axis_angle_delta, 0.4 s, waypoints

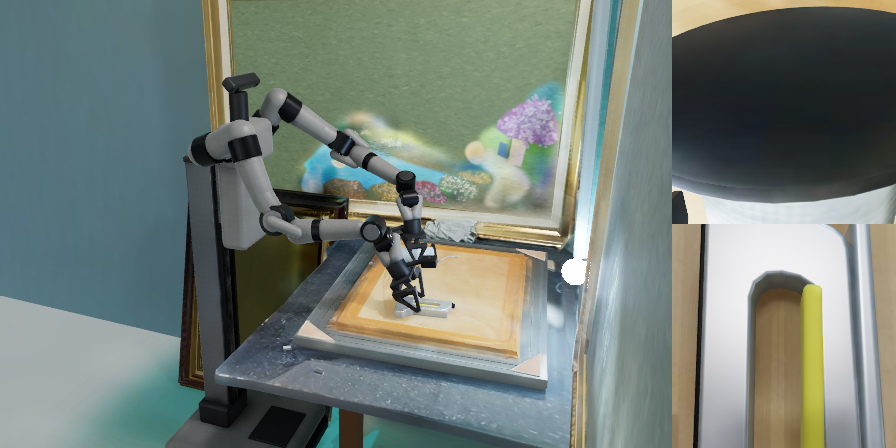R 621 -183 75, 55 5 -83, 8 -100 0, 89. L 545 104 85, 9 4 -99, -41 91 0, 79. Camera 899 -1661 847, -31 89 -34, 94 33 0

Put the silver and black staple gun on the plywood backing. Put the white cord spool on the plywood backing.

right position: -4.9 -1.8 5.0; rotation: -0.20 0.38 0.90 1.7; gripper: 9.0
left position: -1.0 0.7 7.3; rotation: 0.23 -0.76 -0.61 0.5; gripper: 8.0
